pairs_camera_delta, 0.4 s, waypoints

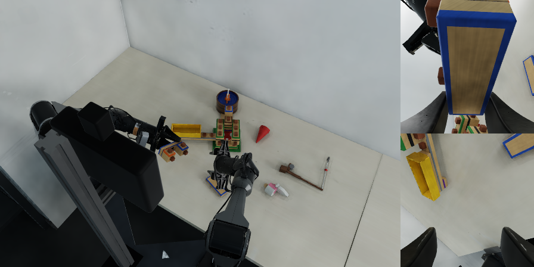R 44 103 1162, -42 -1 91, -11 99 -4, 56. L -89 34 1170, 93 38 1, -31 74 59, 31. Camera 1176, -1 -61 -79

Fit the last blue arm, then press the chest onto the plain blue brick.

R: position x=+26 y=+31 z=+37 rotation rx=-16.6 ry=+6.3 rz=+25.2 grip=+1 | L: position x=+0 y=+0 z=+0 grip=-31
